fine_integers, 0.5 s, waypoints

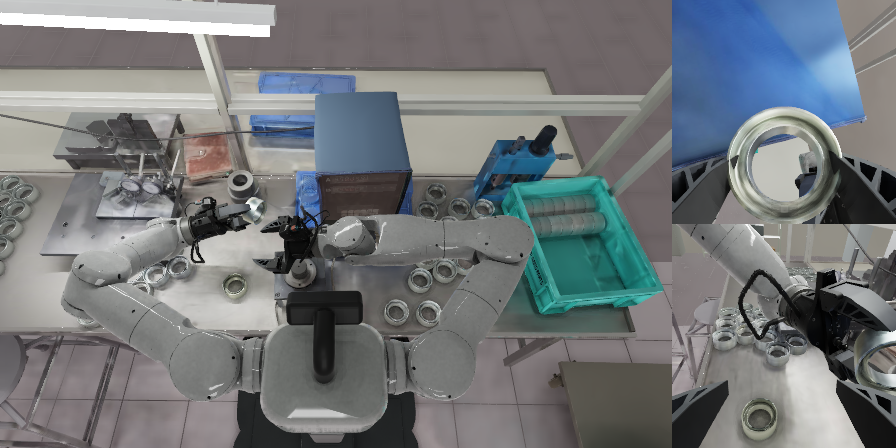R 316 159 254, 17 89 -41, 99 -15 6, 79. L 425 201 247, 21 -95 21, -25 16 95, 68. Camera -155 -14 1159, 51 -1 -86, 0 -100 1
31607,15925,25413,-16410,-14618,-11172,7859,42452,20148,24696,13648,34,3642,6766

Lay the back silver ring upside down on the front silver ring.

33574,18748,30832,-15525,-13788,-12154,7995,37834,23348,28343,10303,3374,2432,5621
